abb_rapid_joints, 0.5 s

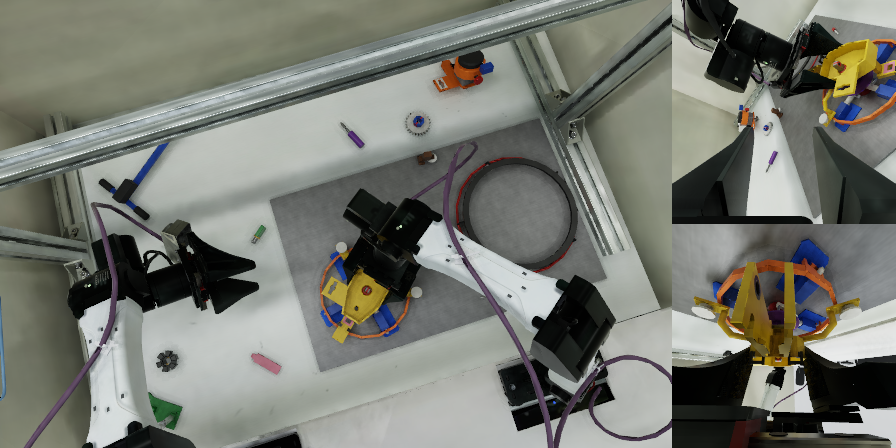R joints 37 120 97 -69 -17 84, 261 -4 87, -19 20 -96, -74 -68 1, 70. L joints 8 110 84 -70 70 -27, 331 191 210, 11 -94 -32, -57 21 -80, 50. Camera 233 70 956, 18 -5 -98, -28 -96 0
T_ROB_R: MoveAbsJ [37.1,120.1,96.7,-68.6,-16.6,84.3], vmax, fine, tool0;
T_ROB_R: g_MoveTo 69.9;
T_ROB_L: MoveAbsJ [8.2,110.0,83.8,-70.4,70.3,-26.7], vmax, fine, tool0;
T_ROB_L: g_MoveTo 50.0;

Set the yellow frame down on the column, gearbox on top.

T_ROB_R: MoveAbsJ [36.7,119.9,96.8,-69.0,-16.7,84.1], vmax, fine, tool0;
T_ROB_R: g_MoveTo 86.2;
T_ROB_L: g_MoveTo 49.7;
